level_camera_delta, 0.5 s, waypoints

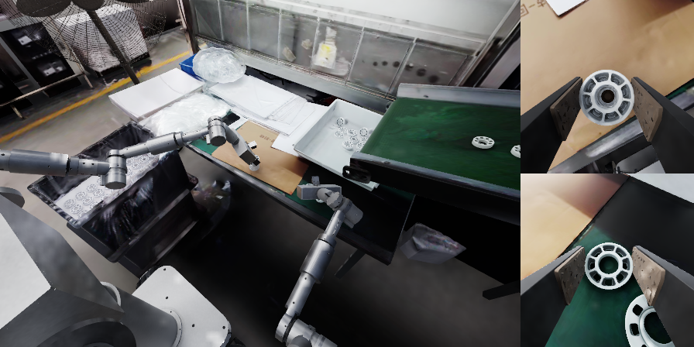R 219 797 578, -3 73 69, 100 0 4, 46. L -26 755 710, 44 87 22, 45 0 -89, 46. Camera 814, 0 77 64, 100 0 0

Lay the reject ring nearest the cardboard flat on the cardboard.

R446476522500516499485 L482463509500500500485
